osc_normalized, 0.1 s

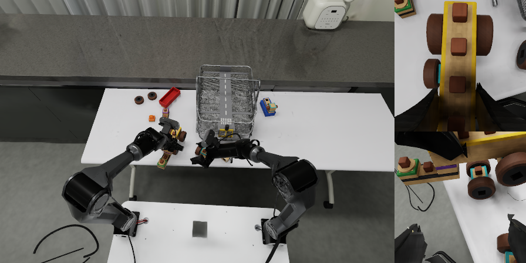R 271 26 112, 13 83 -54, 93 -29 -21, 79. L 303 144 131, 42 -9 -90, -31 -95 -4, 31. Camera -130 -2 938, 52 3 -85, 5 -100 -1

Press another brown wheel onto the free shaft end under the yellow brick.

[0.000, 0.000, 0.000, 0.000, -0.005, -0.001, -0.60, 0.015, 0.045, -0.022, 0.001, 0.002, 0.007, 0.66]
